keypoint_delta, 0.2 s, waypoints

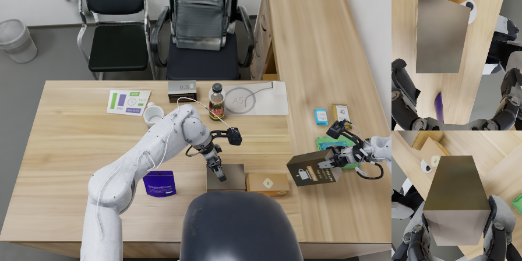R 430 986 394, -63 76 13, 62 40 67, 77. L 66 1021 381, 44 85 -30, 17 -41 -90, 119. Camera 1214, -2 89 46, 100 2 0

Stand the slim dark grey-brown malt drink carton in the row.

R486496502503484530443461475 L484485507530469506528490479
